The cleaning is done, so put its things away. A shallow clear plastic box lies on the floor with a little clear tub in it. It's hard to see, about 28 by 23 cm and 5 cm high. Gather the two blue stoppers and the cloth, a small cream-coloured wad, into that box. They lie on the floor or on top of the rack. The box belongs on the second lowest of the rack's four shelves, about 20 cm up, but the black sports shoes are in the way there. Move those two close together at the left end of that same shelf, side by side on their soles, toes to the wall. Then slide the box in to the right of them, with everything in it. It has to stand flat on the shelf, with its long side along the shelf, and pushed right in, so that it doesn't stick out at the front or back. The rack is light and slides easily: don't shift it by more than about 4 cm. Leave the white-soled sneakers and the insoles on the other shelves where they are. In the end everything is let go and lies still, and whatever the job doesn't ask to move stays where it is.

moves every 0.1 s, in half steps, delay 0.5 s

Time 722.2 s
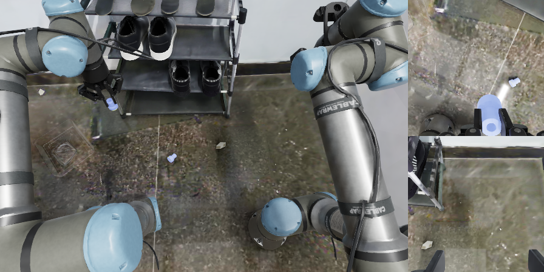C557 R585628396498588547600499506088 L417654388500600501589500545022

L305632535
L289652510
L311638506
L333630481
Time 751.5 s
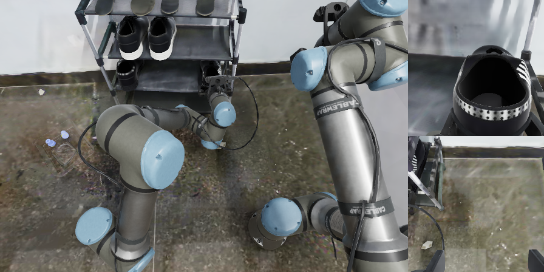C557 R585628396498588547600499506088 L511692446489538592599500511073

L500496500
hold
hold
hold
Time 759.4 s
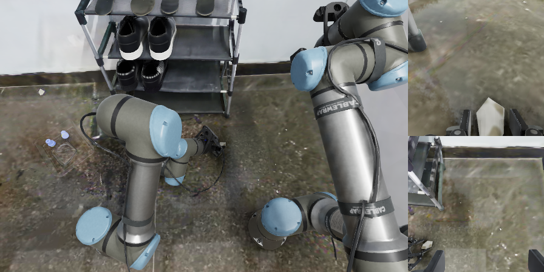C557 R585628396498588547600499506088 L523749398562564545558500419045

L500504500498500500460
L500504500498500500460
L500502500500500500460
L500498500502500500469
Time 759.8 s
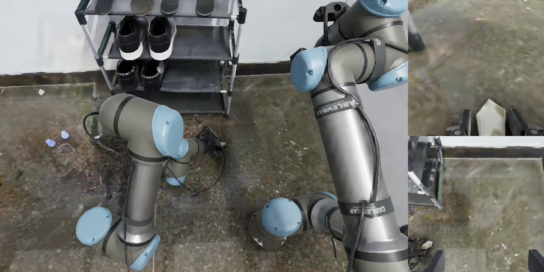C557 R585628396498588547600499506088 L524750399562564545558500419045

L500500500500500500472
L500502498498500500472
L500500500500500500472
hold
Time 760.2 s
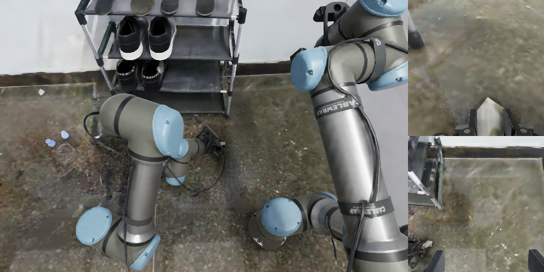C557 R585628396498588547600499506088 L524750399562565544558500419030

hold
hold
hold
L500498498
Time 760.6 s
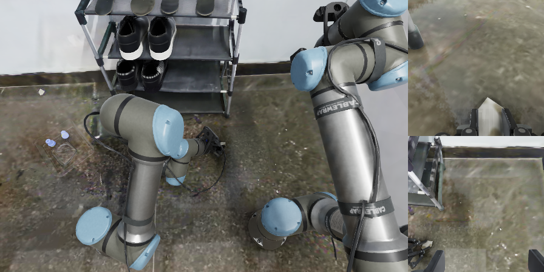C557 R585628396498588547600499506088 L524750399562565544558500419028

L500494500
L496488496
L492484495
L481464487
L471448482
L447430481496490500490
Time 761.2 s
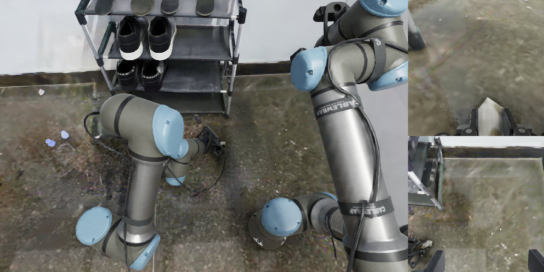C557 R585628396498588547600499506088 L524750399562564545558500419028

L427426485494482500490
L408426492490468497490
L402432496490464497490
L398436499488460497490
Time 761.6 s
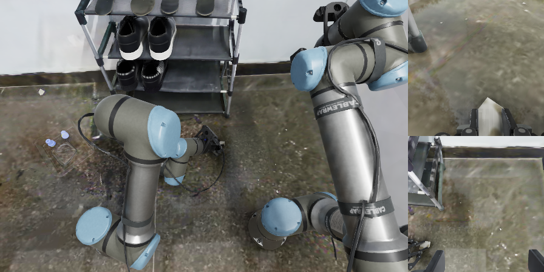C557 R585628396498588547600499506088 L521744397562564545558500419028

L396436499488462499490
L398436499488460499490
L398436499490460499490
L398436499490460497490
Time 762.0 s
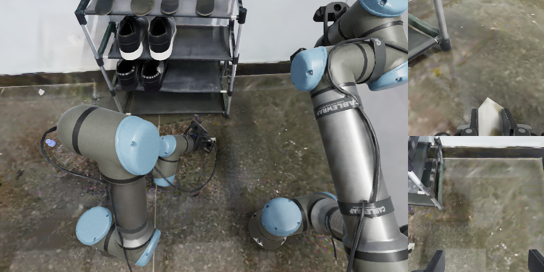C557 R585628396498588547600499506088 L509733394557566549568496427028

L396436497488462497490
L434460498492476499490
L472482500498488500490
hold
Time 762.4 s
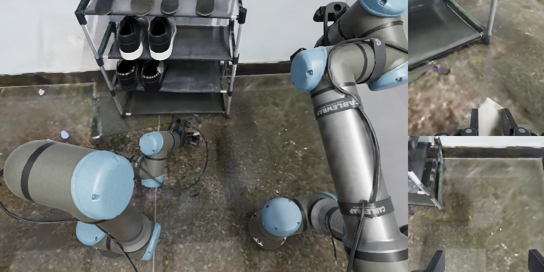C557 R585628396498588547600499506088 L490721394544570557584491446028

hold
hold
L483504509496494500490
L440514532490478501490
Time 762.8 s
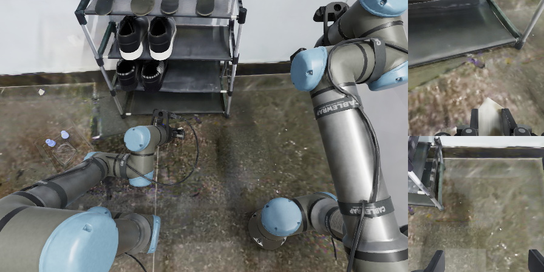C557 R585628396498588547600499506088 L475712394533573560593488464028

L376528560482454501490
L311540578476430500490
L257550576472410498490
L216554556470396496490
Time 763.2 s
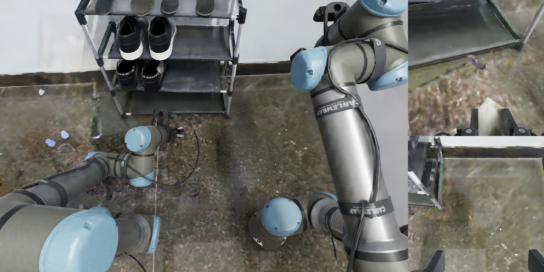C557 R585628396498588547600499506088 L475712394533572561593487465028

L192556522468390496490
L300534501480428497490
L303530475480430497490
L293532448480422497490
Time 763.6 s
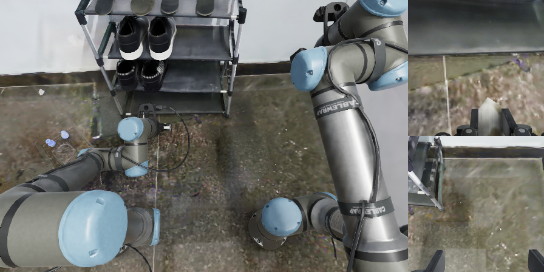C557 R585628396498588547600499506088 L445718406509581558599485504028

L233540418472400496490
L284532408478414499490
L339522415482434499490
L402512441490458499490
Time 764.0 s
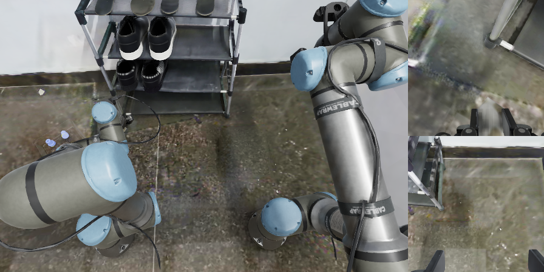C557 R585628396498588547600499506088 L405726408485588544584488553028

L458504473496482500490
L488500495
L498500500
hold
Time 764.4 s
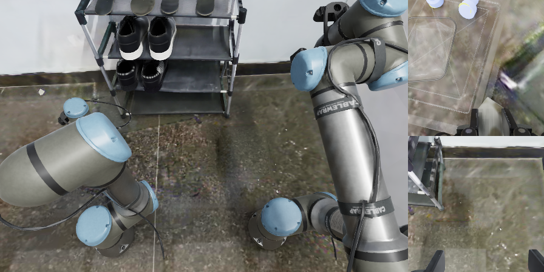C557 R585628396498588547600499506088 L362732393469594515540498592028

hold
hold
hold
L500512502
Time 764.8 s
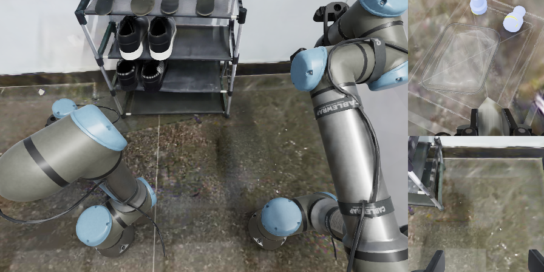C557 R585628396498588547600499506088 L357733389468594511532500595028

L502524502
L502524500
L502522500
L500526500
L498534502
L498534500
L498534500
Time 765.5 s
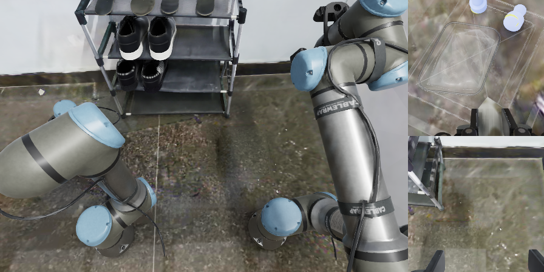C557 R585628396498588547600499506088 L357736390468594511532500595028

L498534500
L500522500
L500512500
L500506500
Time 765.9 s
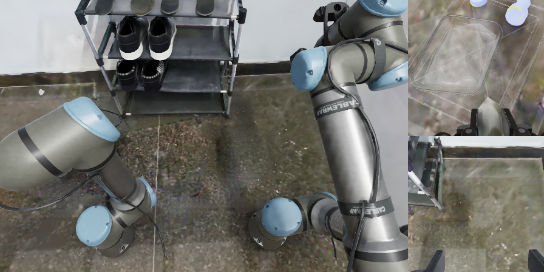C557 R585628396498588547600499506088 L356740390467594511532500595028

L500506502500500500514
L500504500500500500513
L502494500500500500513
L502484500500500500510
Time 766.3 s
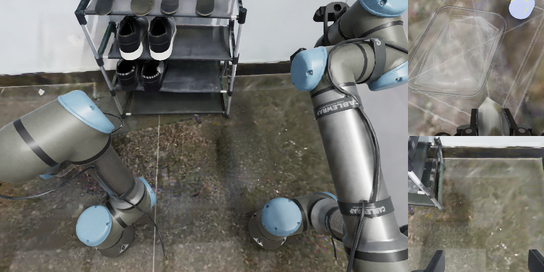C557 R585628396498588547600499506088 L356745390468594511532500595028

L502458500
L502436500
L503414518492502497500
L504406536486504495500
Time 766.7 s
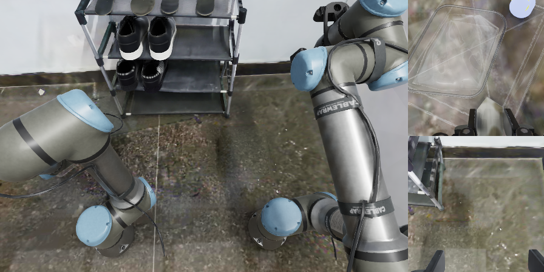C557 R585628396498588547600499506088 L356745390467594511532500595041

L500412568474506492500
L499424582469506490500
L498458562476504492500
L500482526490502497500
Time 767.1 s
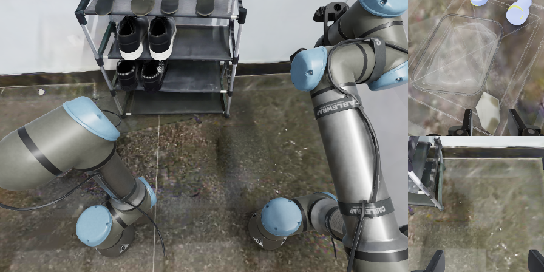C557 R585628396498588547600499506088 L357736390468594510532501595042

hold
hold
hold
hold
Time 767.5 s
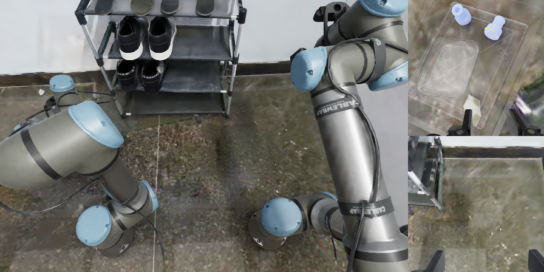C557 R585628396498588547600499506088 L356723401473596497536513593042

L500506502498504504500
L495522510489516511500
L493542518480530525500
L492554528472544534500
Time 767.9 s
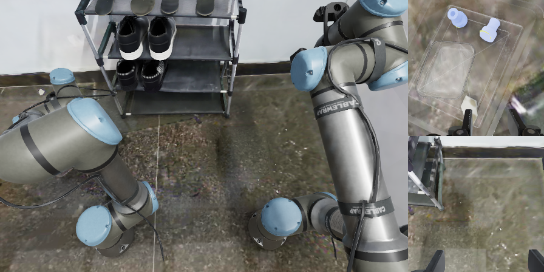C557 R585628396498588547600499506088 L356722403473596495536515592042

L500556532467550542500
L506552532465550542500
L514542529469546542500
L517530521474536534500
L515518513482524523500
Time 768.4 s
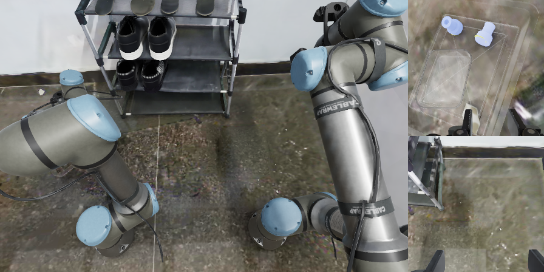C557 R585628396498588547600499506088 L355726405463593492545526586042

L508508507491510509500
L502504502
hold
hold
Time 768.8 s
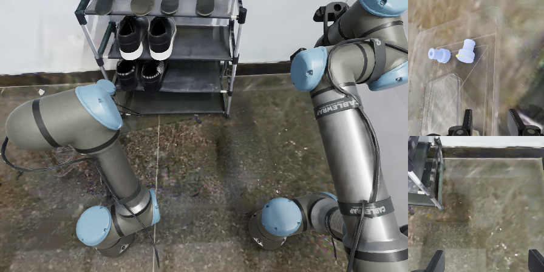C557 R585628396498588547600499506088 L357735410437577490557554562042

hold
hold
hold
hold
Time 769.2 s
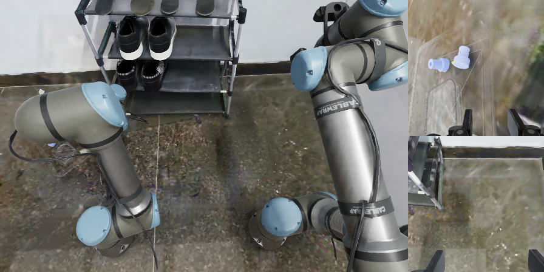C557 R585628396498588547600499506088 L358736412431572490557562554042

hold
L492508501500500500492
L484518501500500500493
L482518501500500500493
L482520499
L480520497
L476526494
L478524495
L478526495
L482520495
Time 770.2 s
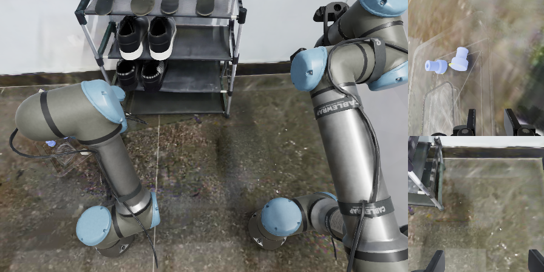C557 R585628396498588547600499506088 L355739412431572491557561555034

L488512495
L494506496
L498504498500500500466
L498504498500500500466
